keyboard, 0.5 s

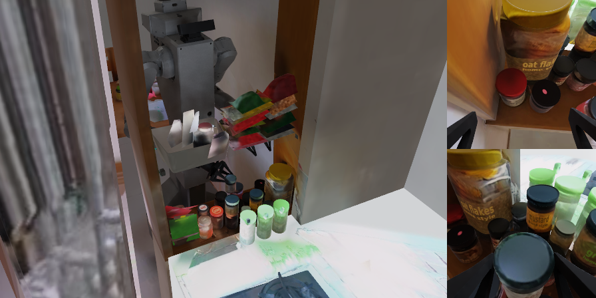R 24 1191 1497, 86 33 -39, -42 0 -91, 56. L 202 1157 1668, 38 61 -69, -87 -1 -49, 89. Camera 1374, 0 56 83, 100 0 0

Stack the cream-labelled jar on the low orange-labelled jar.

R> d21 f6 s41 e1 x15
